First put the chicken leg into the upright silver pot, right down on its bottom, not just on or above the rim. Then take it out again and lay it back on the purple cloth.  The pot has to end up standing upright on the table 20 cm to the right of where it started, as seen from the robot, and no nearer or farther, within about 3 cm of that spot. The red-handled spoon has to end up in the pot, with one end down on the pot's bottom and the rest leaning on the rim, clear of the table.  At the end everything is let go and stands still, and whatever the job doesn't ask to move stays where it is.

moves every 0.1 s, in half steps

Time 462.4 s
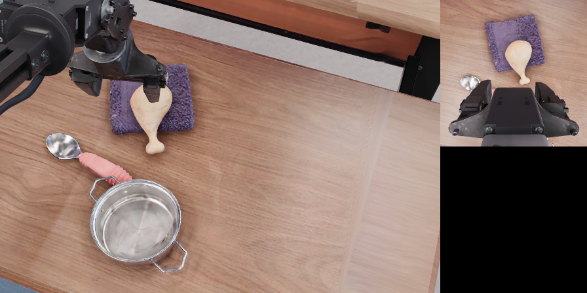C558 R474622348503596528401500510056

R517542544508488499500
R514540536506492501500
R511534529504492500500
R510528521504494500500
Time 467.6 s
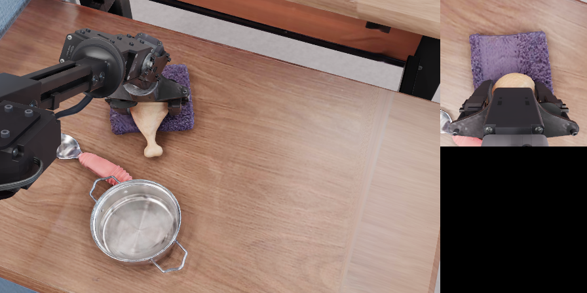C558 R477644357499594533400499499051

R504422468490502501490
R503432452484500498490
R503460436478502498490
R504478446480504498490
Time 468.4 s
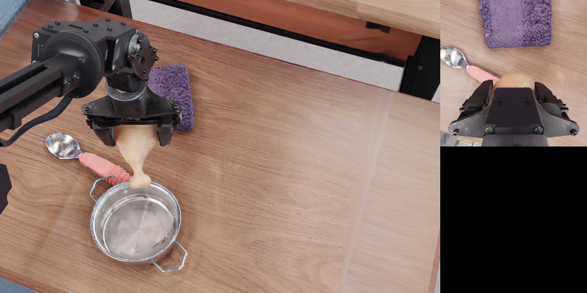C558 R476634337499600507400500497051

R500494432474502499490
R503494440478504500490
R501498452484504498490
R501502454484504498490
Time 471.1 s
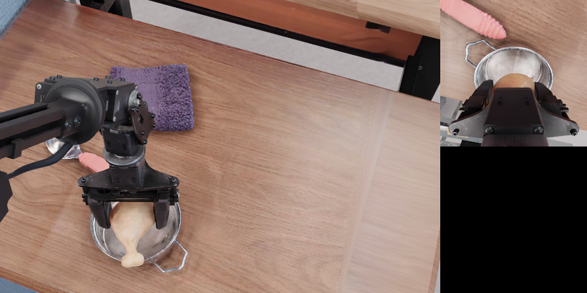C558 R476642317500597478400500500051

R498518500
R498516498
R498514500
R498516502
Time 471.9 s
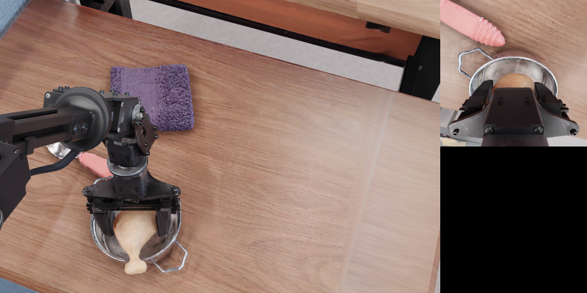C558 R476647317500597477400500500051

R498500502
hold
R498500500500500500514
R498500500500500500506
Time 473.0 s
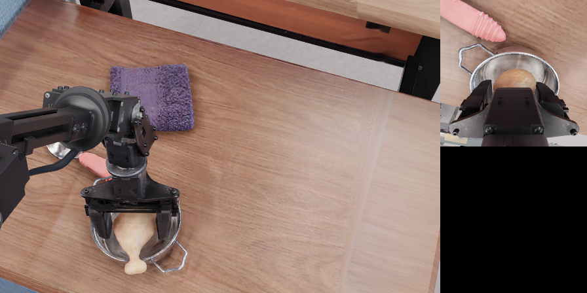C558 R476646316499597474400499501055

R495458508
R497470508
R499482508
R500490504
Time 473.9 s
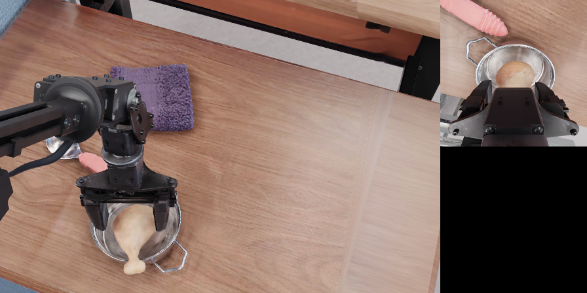C558 R476641316499597475400499501055

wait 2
R502512498
R505524494
R505526492
R505522494
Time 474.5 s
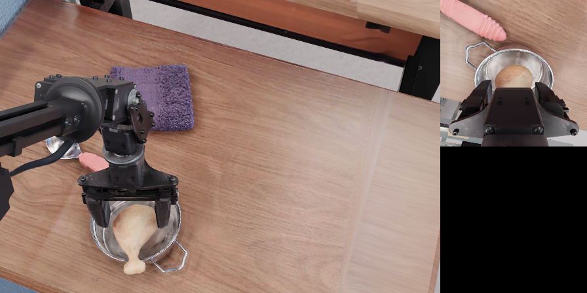C558 R476642317500597477400500501055

R502522496
R502522498
R502524496
R503524494
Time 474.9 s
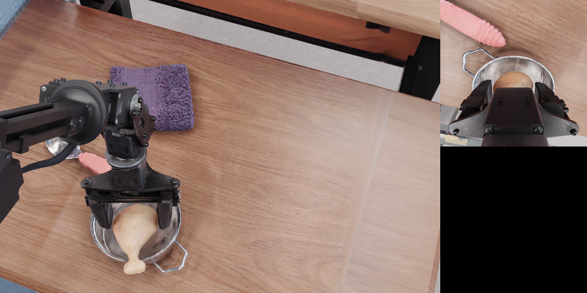C558 R476645318500598478400500500055

R501524494
R501518494
R501512494
R501508494
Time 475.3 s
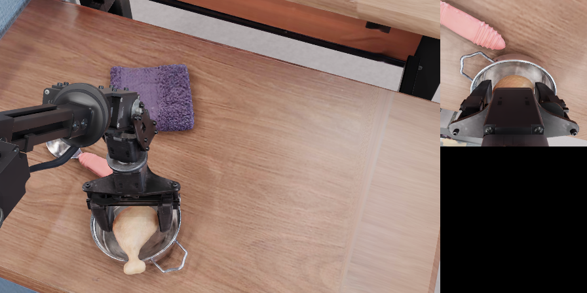C558 R476646318500598478400500500055

R501508494
R501508494
R501506494
R502504496
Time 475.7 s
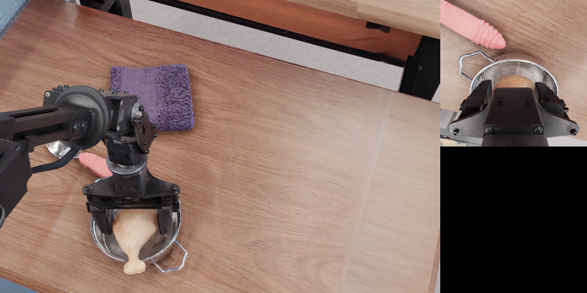C558 R476647318500597477400500500055

hold
hold
hold
hold
R500500500500500500460
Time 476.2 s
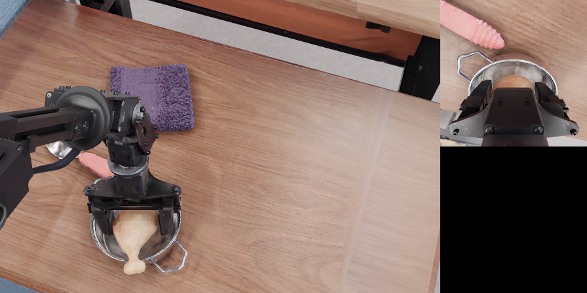C558 R476647318500597477400500500055

R500500500500500500460
R500500498500500500460
R500500500500500500460
R500500500500500500460
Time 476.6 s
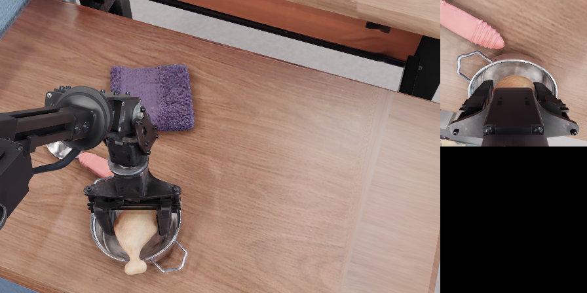C558 R476647318500597477400500500051

R499476506
R501452510
R499438508
R495432509
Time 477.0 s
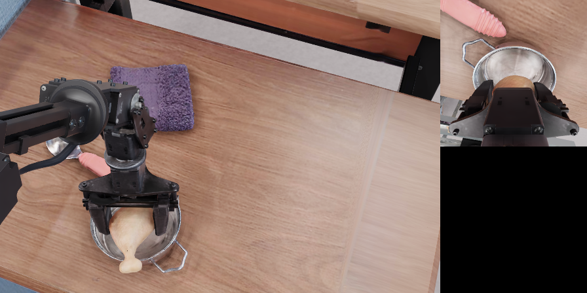C558 R476642316499596473400499501051

R495454509
R497476510
R500490504
R498492504
R498492504
R498492504
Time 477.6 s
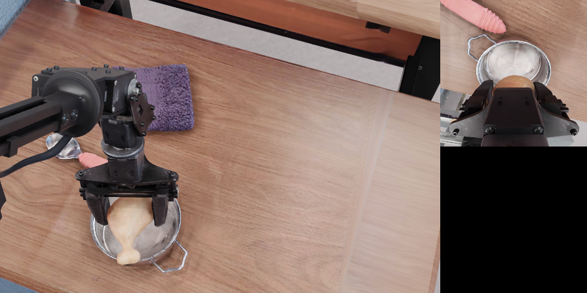C558 R476638316499597474400500502051

R500492504
R500496502
hold
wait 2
R500500520506498501490
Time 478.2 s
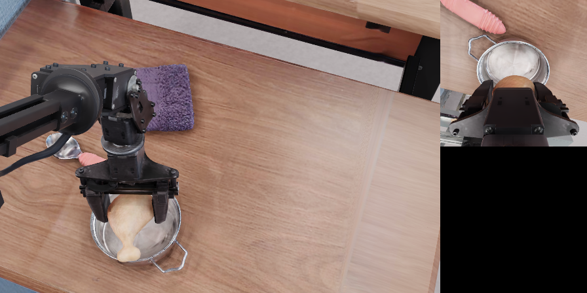C558 R476637317499597475400500502051

R500498540512498501490
R499502560516500500490
R500502572518500500490
R499508562516500500490
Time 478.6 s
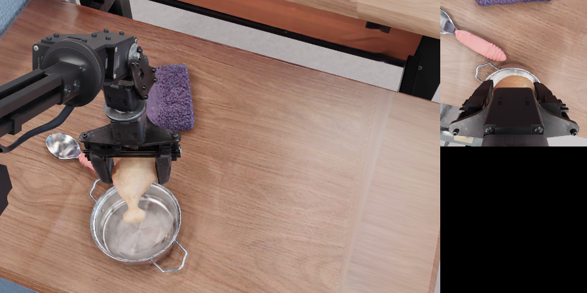C558 R477635329501599486400501500051

R499510562516500500490
R498508570518502500490
R500508572518502500490
R500508572518500500490
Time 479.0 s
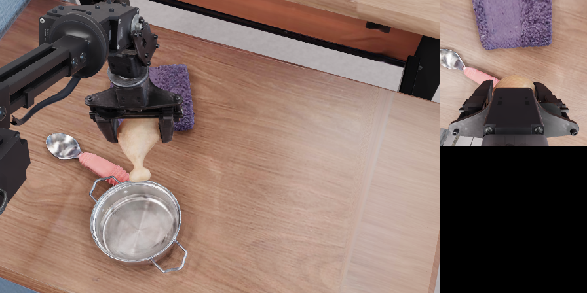C558 R477635342501600499400501500051

R500510574520500502490
R500510570520502502490
R498512570518502500490
R500514574518500500490
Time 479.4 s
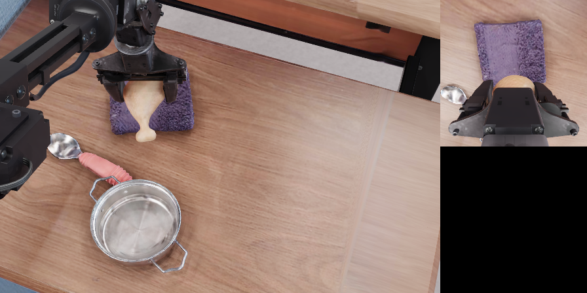C558 R478634356501599513400501500051

R498516568518500500490
R500516540510502501490
R499526528506502501490
R501530526508502501490
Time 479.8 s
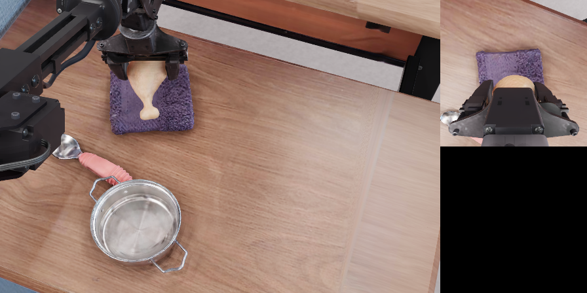C558 R478637365501598521400501500051

R499534526506500501490
R500530520504500500490
R500526518
R497518512504500500490
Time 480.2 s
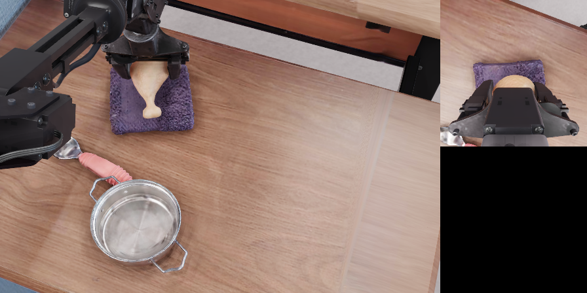C558 R478641368501597523400501501051

R497518506
R500522502
R500524500
R498526500
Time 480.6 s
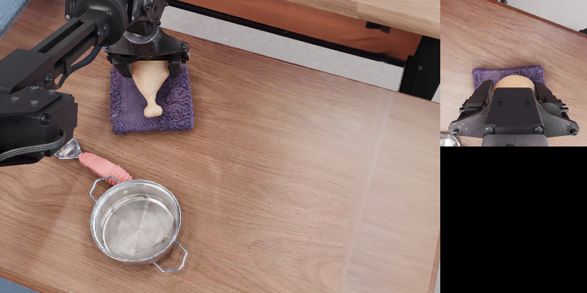C558 R478642370501597526400501500051

R498522500
R500516498
R500512500
R500512500
R498512500
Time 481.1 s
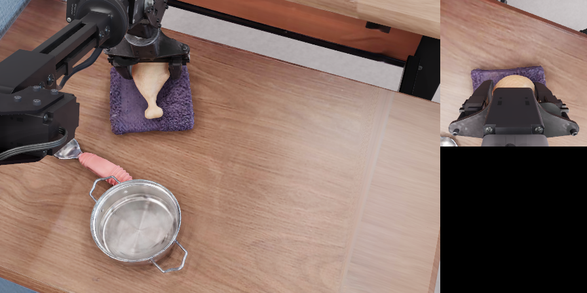C558 R478643370501597526400501500051

R500512500500502500514
R500508500498502500506
R500504500500500500505
hold
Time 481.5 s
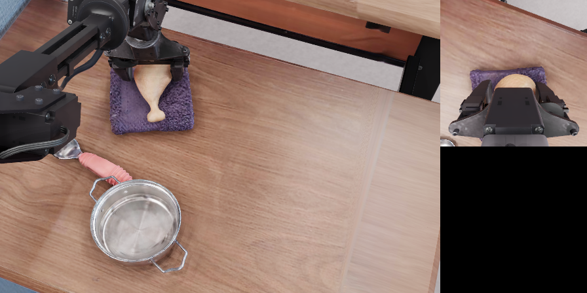C558 R478644370501597526400501500055

hold
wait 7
R504482502
R506462505
R510444481496494502500
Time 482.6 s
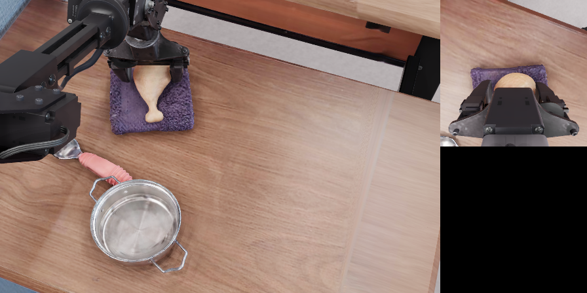C558 R478644370501597524400500500055

R513432459494488501500
R515444441494484499492
R520468428492484499492
R521488424488484499494
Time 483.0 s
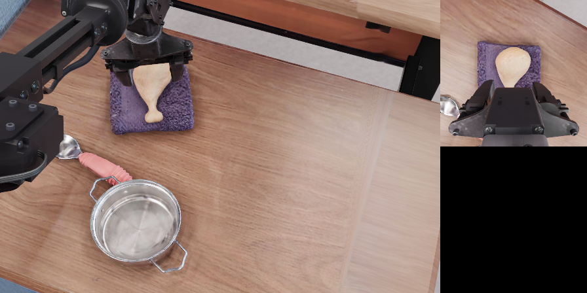C558 R479634360499598520401502486048

R521492424488484499492
R519490422490482499493
R518492426490484499500
R518492426490484497493
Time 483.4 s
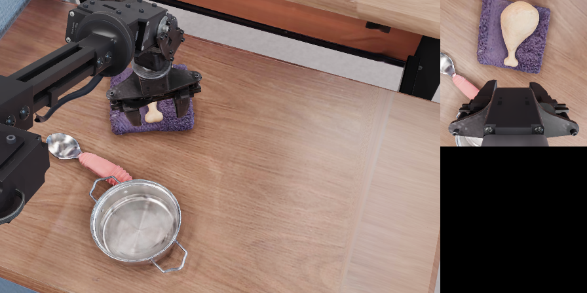C558 R482634346497599513404500473040

R519494424490482497493
R518494426490482497500
R519498436492486495493
R516502445494488495494
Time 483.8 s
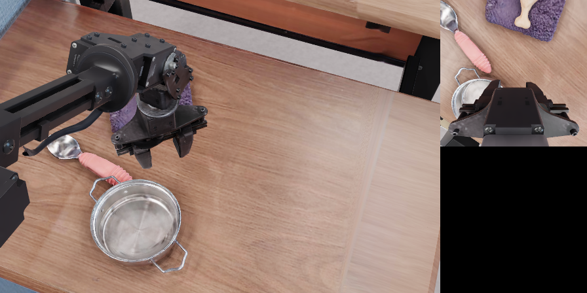C558 R484635333497600505408500461031

R513504455494490497500
R512504463496492498500
R512502469498494498500
R508498481
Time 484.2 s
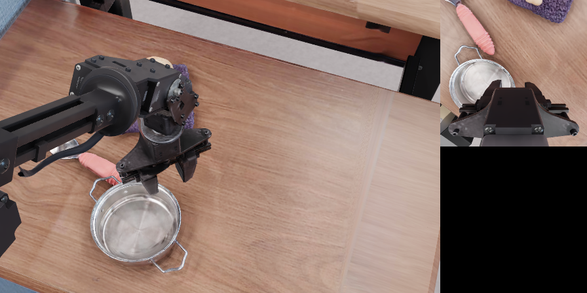C558 R485637327498600503410499456030

R507502489
R505508489498498496500
R506510487
R506510487
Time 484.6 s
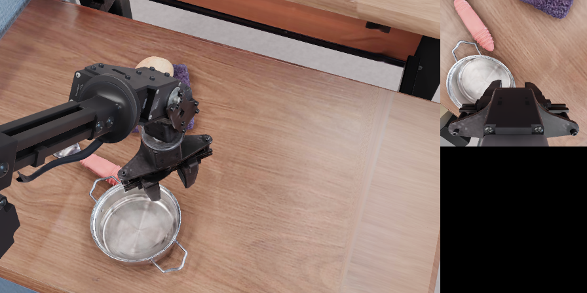C558 R486638326499600503411501455030

R505512489498498500500
R506510487
R505506491
R505502492
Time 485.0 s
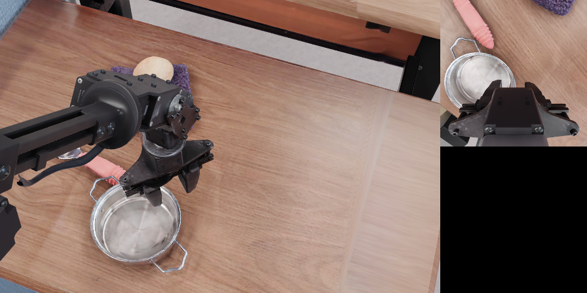C558 R486639325500600503411501455030

R505500494
R503500494
R503500494
R502500496
hold
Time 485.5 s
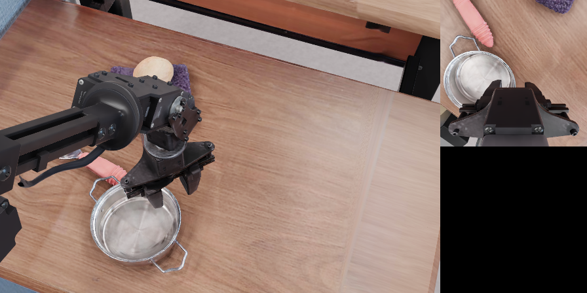C558 R486639324500600502411501455030

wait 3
R496514500
R496526500
R494528499
R494522499
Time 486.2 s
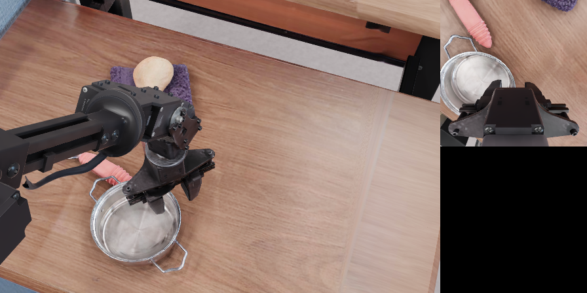C558 R487642324500600503411502454030

R496518502
R496518502
R496520500
R498518500
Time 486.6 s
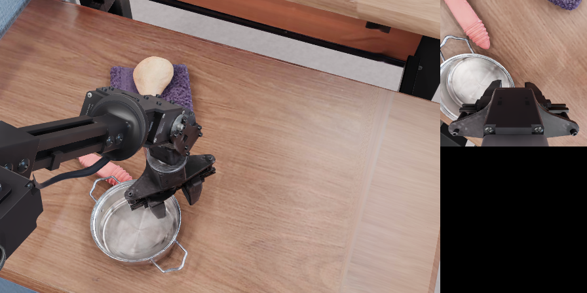C558 R487645324500600503411502454030

R496518500
R496514500
R496508500
R498504500
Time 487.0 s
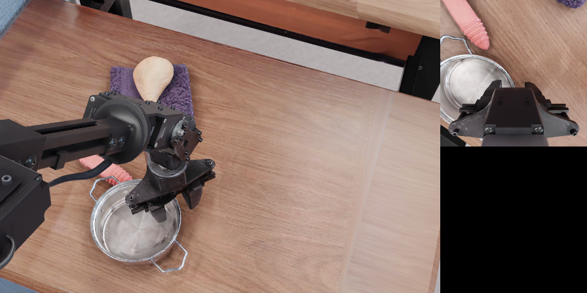C558 R487647324500600503411501454030

R498502502
R498502502
R496502502
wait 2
R500502500500500500470
R500500500500500500470
R500500500500500500484
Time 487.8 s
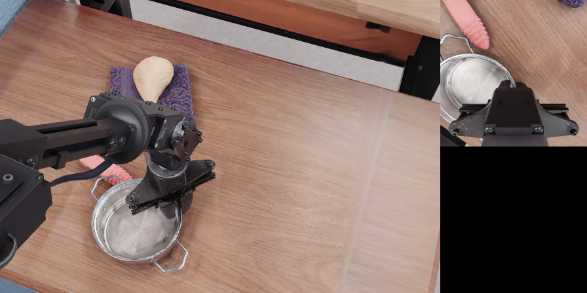C558 R487647324500600502411501454007

R500500500500500500493
R500500500500500500493
R500500500500500500493
R506480505
R511458507
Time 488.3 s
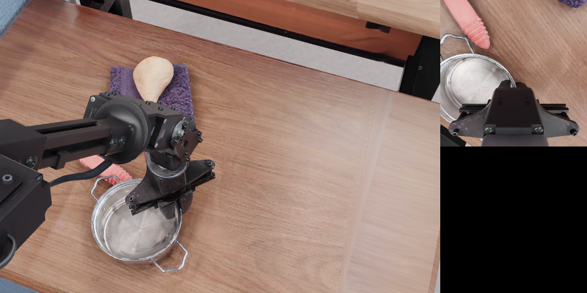C558 R486647323499600501411500454007

R509444507
R505440507
R505454507
R505474507
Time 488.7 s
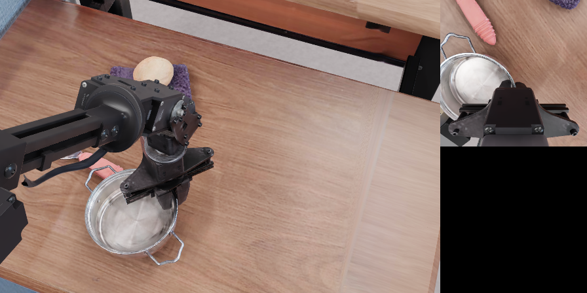C558 R486640323498600500411498454006

R504488502
R504490502
R504490502
R504492502
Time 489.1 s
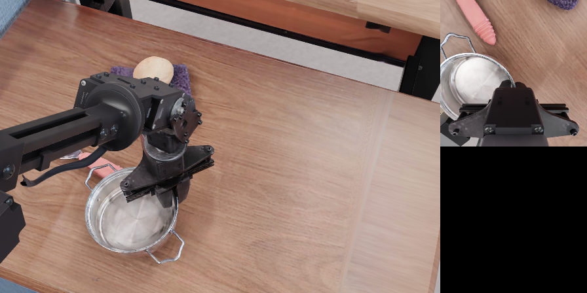C558 R486639323499600500411499454006

R502494500
hold
hold
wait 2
R523500491
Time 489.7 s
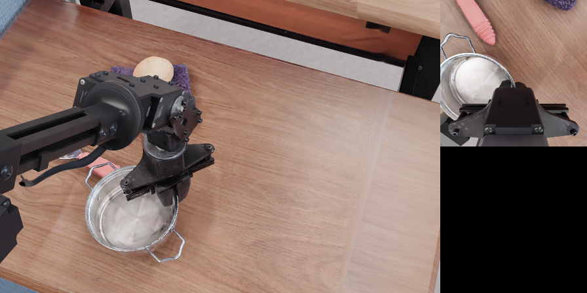C558 R487639323499600500411499454006

R544500483
R563500475
R570500470
R572504468
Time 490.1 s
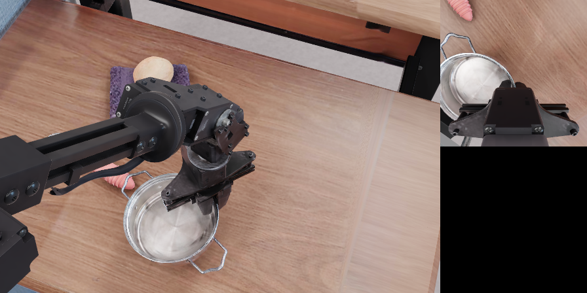C558 R499637319500600502412502453006

R547504479
R545508479
R555506476
R568506471
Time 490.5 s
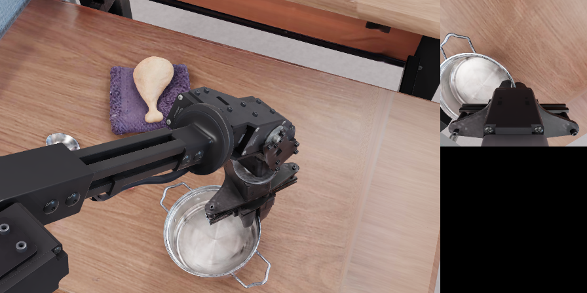C558 R509636315501600502412502453006

R551508474
R549510475
R557510474
R568510469
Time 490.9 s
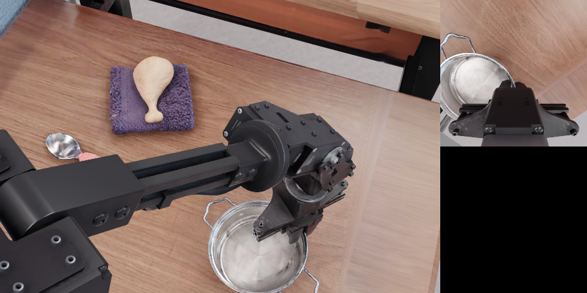C558 R521636311501600502412502453006

R549510475
R536524480
R530536485
R527538489
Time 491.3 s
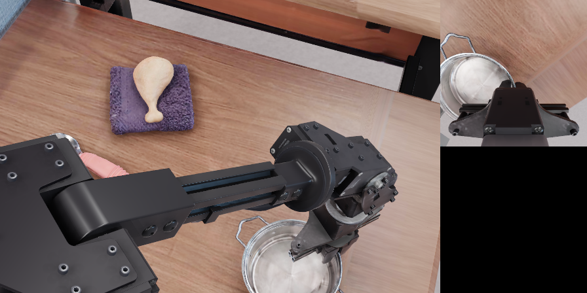C558 R528640307500600500411500454006

R523534489
R521528492
R513518495
R506520499
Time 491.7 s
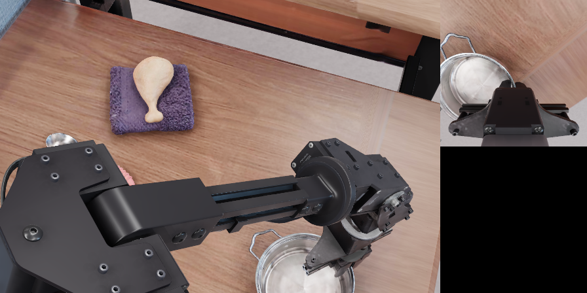C558 R531643305499600500411499454006

R504520502
R502524502
R502524502
R500524500
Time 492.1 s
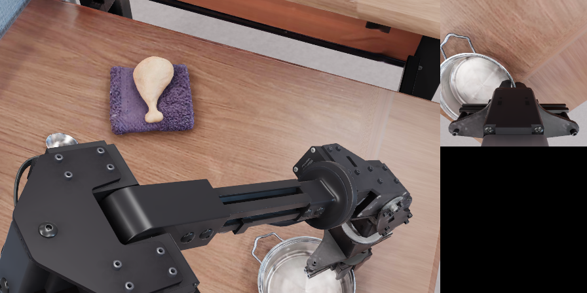C558 R532645305500600500411500454006

R500518500
R500516502
R500516500
R500516500
R500516502
R500516502502498500528
R502514502502498500528
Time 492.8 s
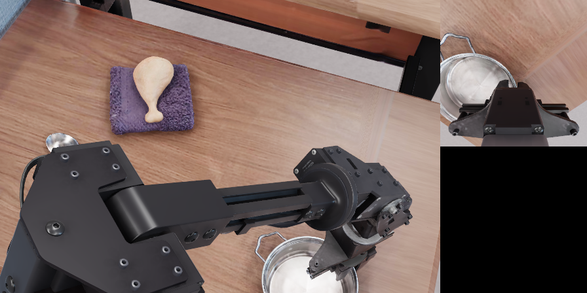C558 R533647306501600501412501453020

R496510498500502502521
hold
R500496500
R500496502
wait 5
R504478500
R508456503
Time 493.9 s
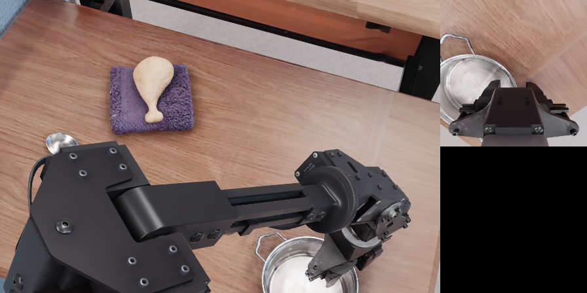C558 R532647305500600500412500453033

R487436513500494500500
R466420520500490498500
R447444528500486498500
R432472537500482500500
